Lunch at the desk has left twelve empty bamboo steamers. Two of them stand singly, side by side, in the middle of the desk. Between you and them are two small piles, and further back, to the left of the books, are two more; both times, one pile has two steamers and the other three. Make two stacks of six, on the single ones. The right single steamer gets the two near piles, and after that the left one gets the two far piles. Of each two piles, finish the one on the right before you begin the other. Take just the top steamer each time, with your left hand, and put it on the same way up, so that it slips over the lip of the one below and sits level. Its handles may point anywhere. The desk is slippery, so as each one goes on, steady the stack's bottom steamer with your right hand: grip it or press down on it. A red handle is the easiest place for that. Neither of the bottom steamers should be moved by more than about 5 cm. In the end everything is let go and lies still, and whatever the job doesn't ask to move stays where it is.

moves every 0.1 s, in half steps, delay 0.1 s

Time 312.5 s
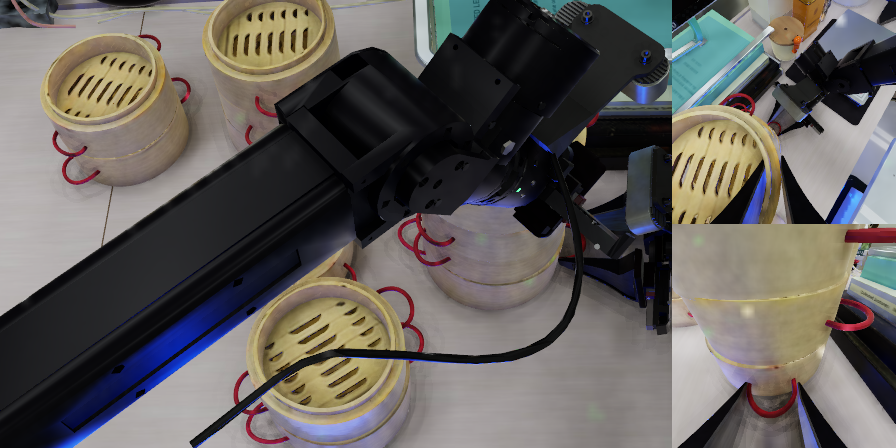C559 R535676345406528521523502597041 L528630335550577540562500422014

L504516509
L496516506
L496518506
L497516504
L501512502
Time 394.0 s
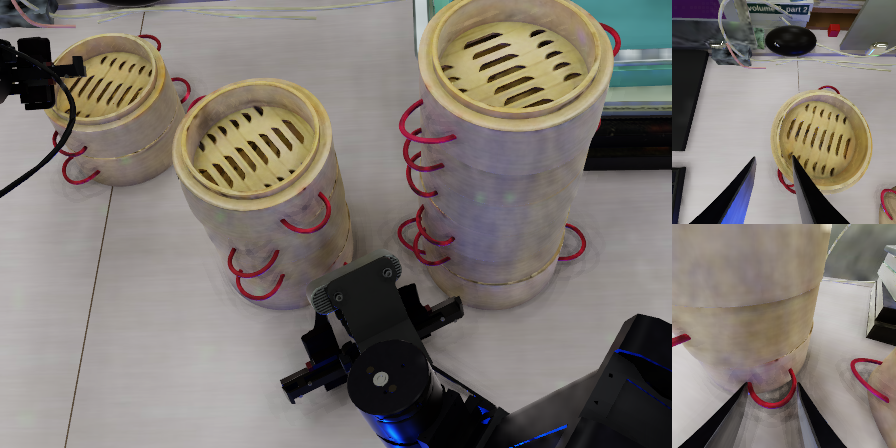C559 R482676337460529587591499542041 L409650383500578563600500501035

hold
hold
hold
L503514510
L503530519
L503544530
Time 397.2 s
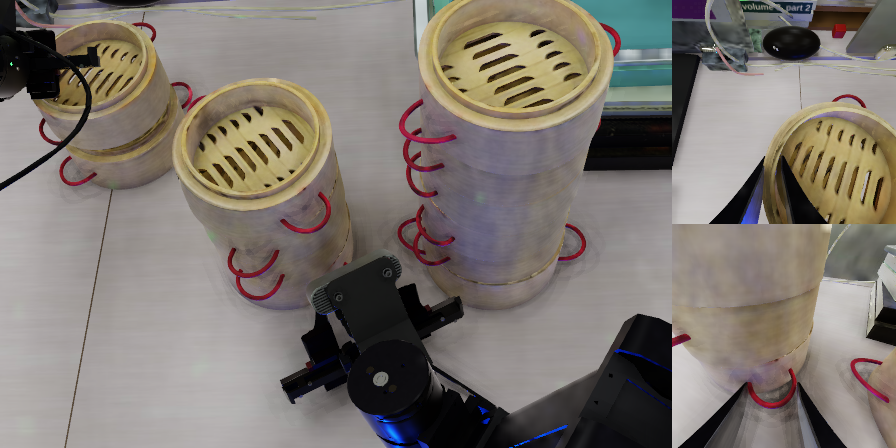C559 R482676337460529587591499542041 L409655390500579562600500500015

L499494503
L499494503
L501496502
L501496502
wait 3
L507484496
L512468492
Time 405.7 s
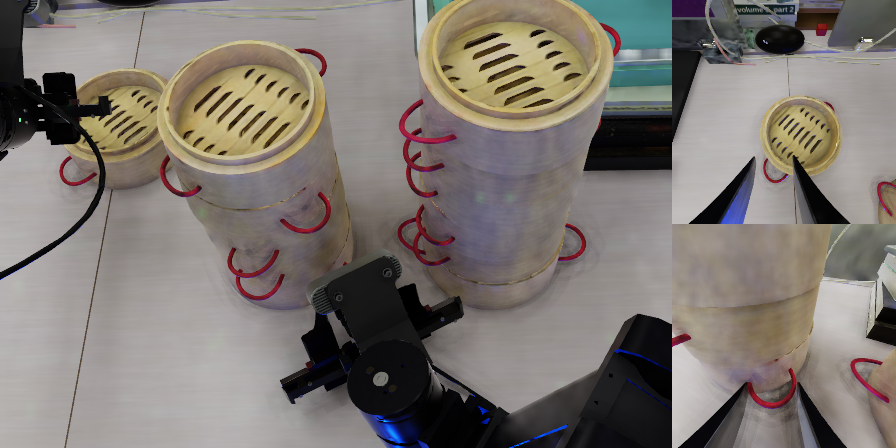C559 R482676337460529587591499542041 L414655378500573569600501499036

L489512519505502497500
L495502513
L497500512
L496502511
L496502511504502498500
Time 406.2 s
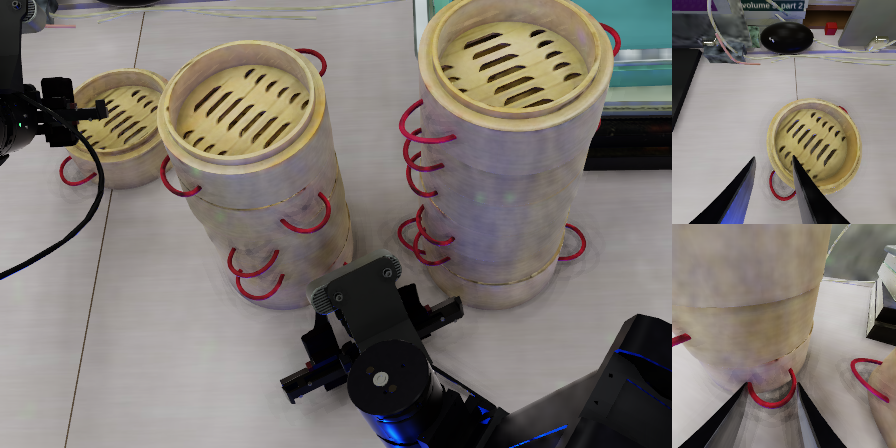C559 R482676337460529587591499542041 L411660381500572570600500500036

L496500511
L498498510
L495500509
L498496510504502498500
L501492506
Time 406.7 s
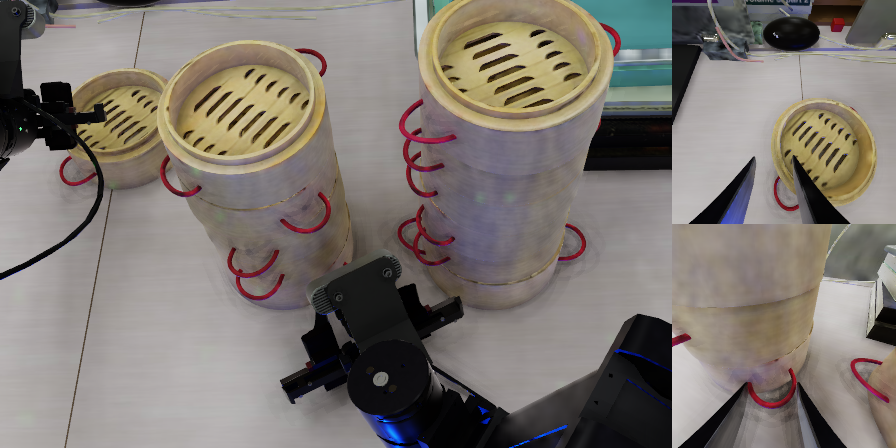C559 R482676337460529587591499542041 L409663383499572570600500501036

L504486505
L504486505
L504486505
L504486505
L504488503
L503490501
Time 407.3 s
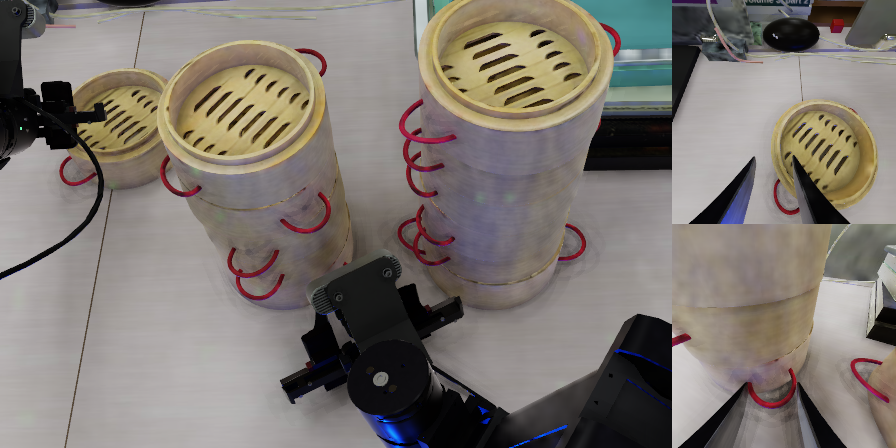C559 R482676337460529587591499542041 L409663383500571570600500500036

L500492500
L500494500
hold
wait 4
L500516509
L501530520
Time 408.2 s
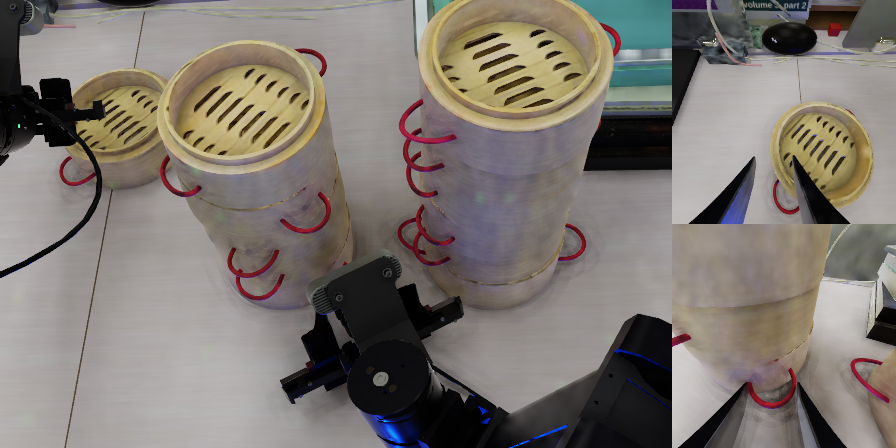C559 R482676337460529587591499542041 L409662383501570571600499499036

L502548530
L502552532
L502536523
L503524519
L500522518
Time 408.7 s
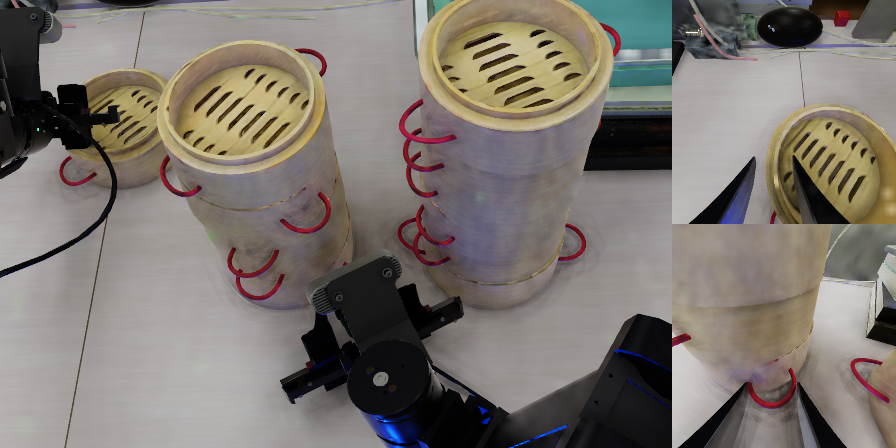C559 R482676337460529587591499542041 L410670389501571571600499499036

L499518512501498502494
L500512504498498501494
L500504504
L501508502
L501512497
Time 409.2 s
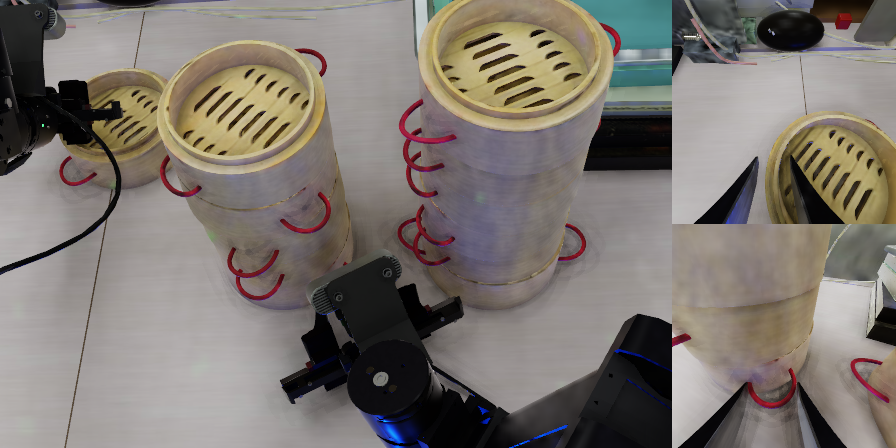C559 R482676337460529587591499542041 L409671391501570571600500499031

L501512497
L501510497498498501469
L499506498500498500469
L499504498500500500483
L499504498500500500485
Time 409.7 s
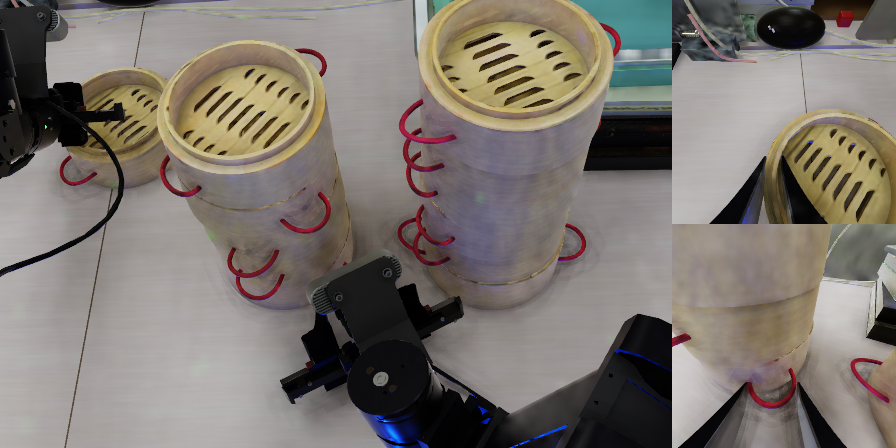C559 R482676337460529587591499542041 L410672391500570571600500499015

L499504498500500500485
L499504498500500500485
L499490498
L499478498
L499468498
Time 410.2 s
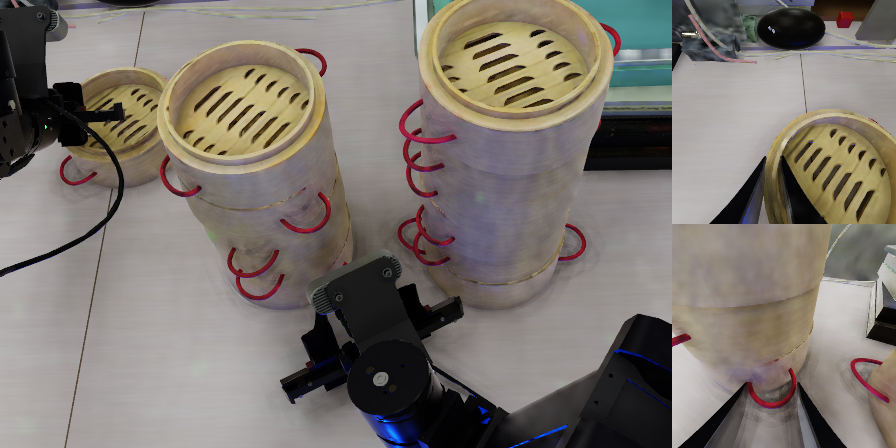C559 R482676337460529587591499542041 L410672391500571571600500500015

L498456501
L500458504
L499470507
L500480504
L500482504
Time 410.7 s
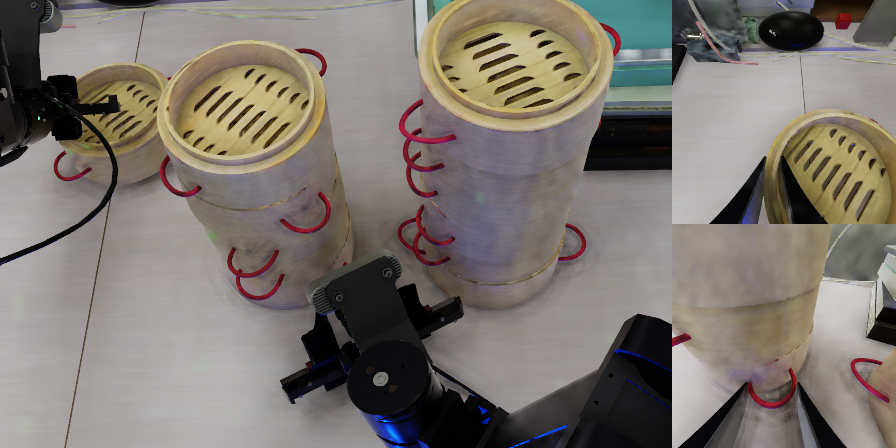C559 R482676337460529587591499542041 L410669390500572569600500500015

L499480507
L499480507
L500484504
L499488503
L499494503
hold
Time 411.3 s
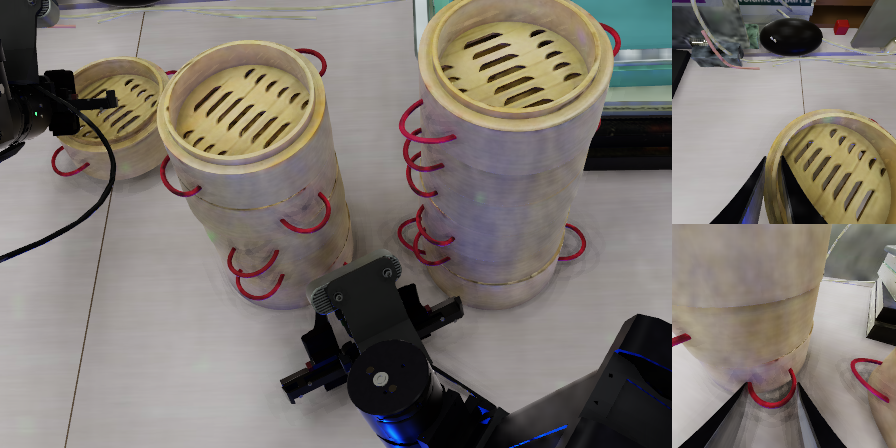C559 R482676337460529587591499542041 L410667390500571570600500500015

L501496502
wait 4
L504482498
L505464497
L510444493
L514436489497498499490
L516426483
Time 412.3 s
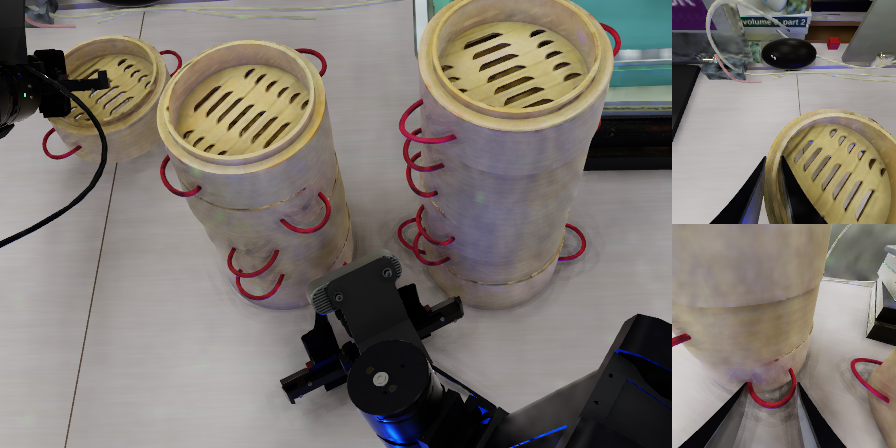C559 R482676337460529587591499542041 L410657391500569572600500499015

L517420480496496500490
L520414477494496501490
L522412476494496501490
L525412470493498499490
L528414466493498499490
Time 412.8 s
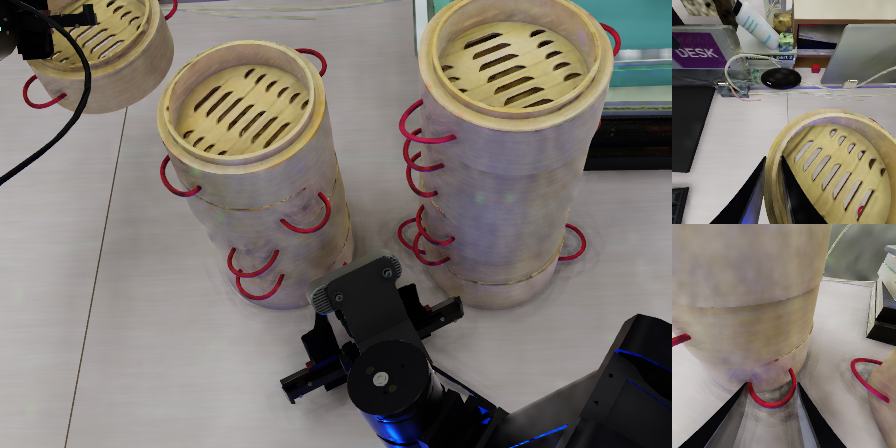C559 R482676337460529587591499542040 L416634388500569573600500500015

L531418463494498501490
L534422461494498501490
L541432456494500501490
L544438454493500499490
L549452449491502500490
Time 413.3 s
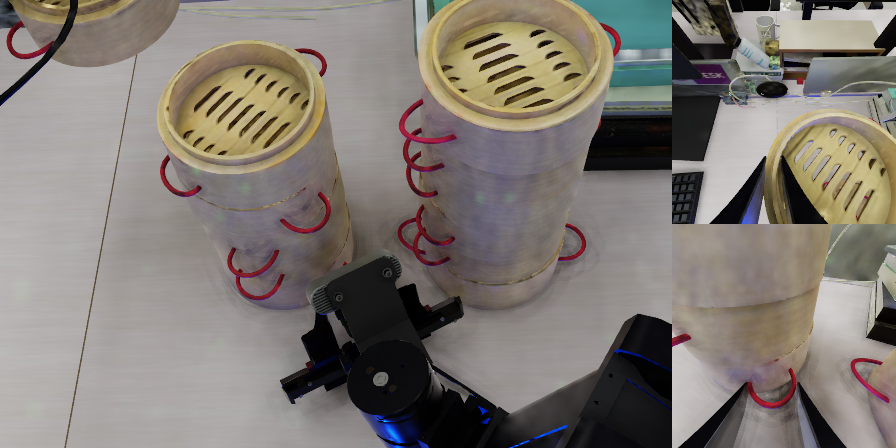C559 R482676337460529587591499542040 L423613382501568573600500499015

L551464446494502501490
L552486443492504502490
L551490446495506503490
L533502464495504503490
L533514464494504501490
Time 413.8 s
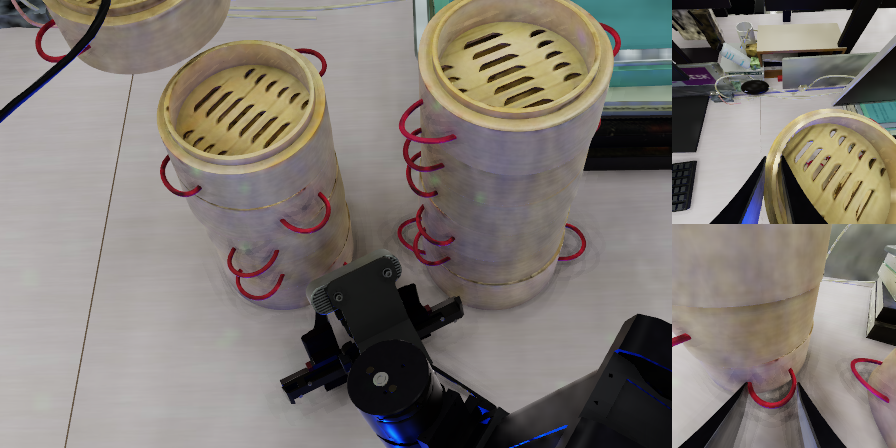C559 R482676337460529587591499542040 L439601369506569572600500492015

L542520457495506503490
L535514467
L534514470500506500490
L532524469498508501490
L526522476498506501490
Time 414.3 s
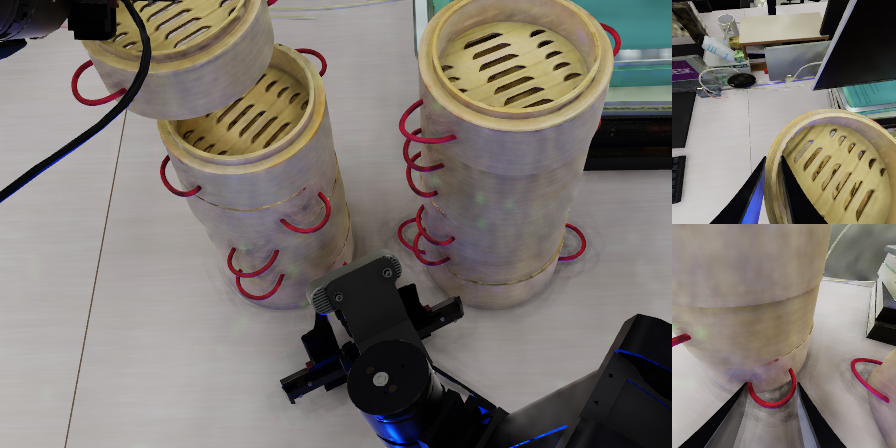C559 R482676337460529587591499542040 L446602360510570571599500486015

L523520482500506500490
L519524484498504501490
L516522488498504501490
L512520497
L507522501
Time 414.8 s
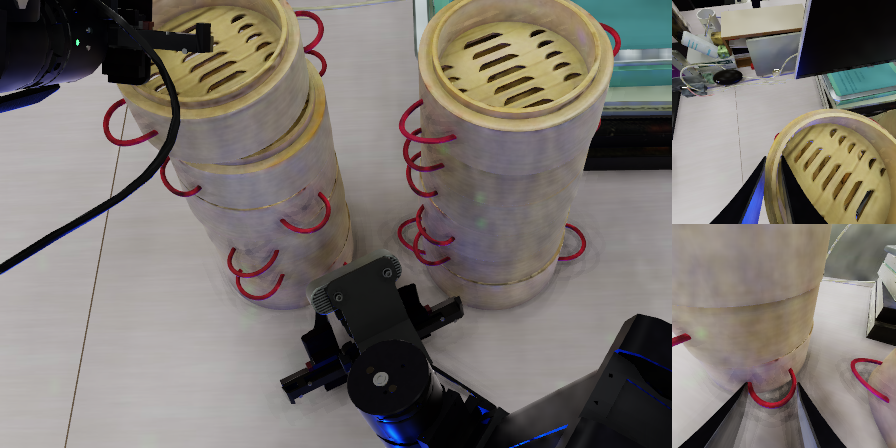C559 R482676337460529587591499542040 L453606354515570569598499479015

L504524503
L499524503
L497522504
L500522504
L503522505
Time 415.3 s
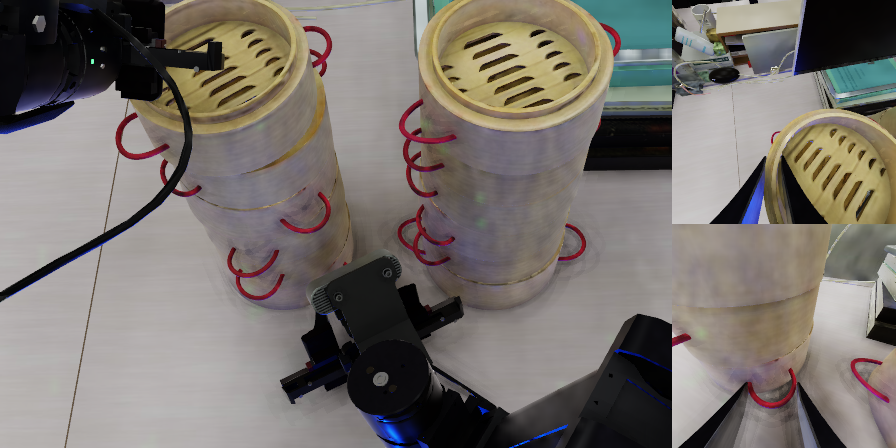C559 R482676337460529587591499542040 L454610354516570569598499479015

L503522505
L503518505
L499514503
L498514501
L498512501
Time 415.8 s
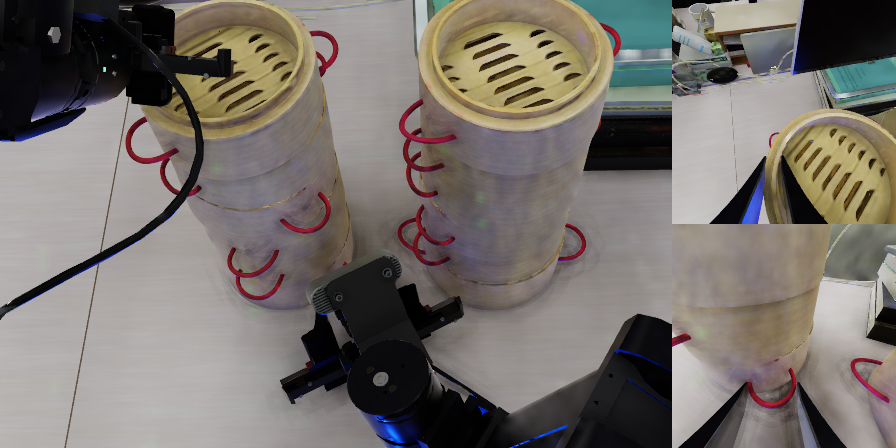C559 R482676337460529587591499542040 L455612354516570570598499479015

L498510501
L498510501
L496510502
L496510502
L498508501
